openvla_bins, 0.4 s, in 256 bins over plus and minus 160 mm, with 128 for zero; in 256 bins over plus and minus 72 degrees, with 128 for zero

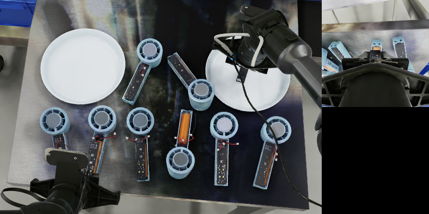R 193 -101 904, 5 15 99, -95 -29 9, 35. L -149 144 789, 10 -16 98, -99 -13 8, 19. Camera 859, 1 -35 -94

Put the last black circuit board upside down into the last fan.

129 141 144 124 129 134 107 128 120 140 131 128 132 15
